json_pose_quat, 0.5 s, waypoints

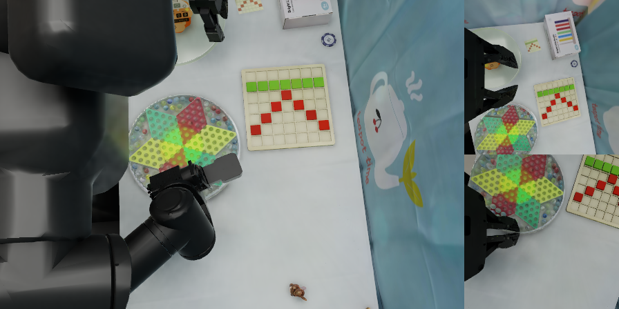R 110 -72 26, 12 1 -99, 30 -95 3, 3. L 190 310 141, 20 -4 -98, -19 -98 0, 49. Camera 178 -210 1092, 1 22 -98, 100 -7 0
{"right": {"position": [0.110, -0.072, 0.026], "rotation": [0.005, 0.986, 0.154, 0.060], "gripper": 0.003}, "left": {"position": [0.190, 0.310, 0.141], "rotation": [0.008, 0.990, -0.097, 0.102], "gripper": 0.049}}

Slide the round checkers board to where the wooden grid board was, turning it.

{"right": {"position": [0.052, -0.172, 0.025], "rotation": [0.012, 0.993, -0.115, -0.031], "gripper": 0.000}, "left": {"gripper": 0.050}}
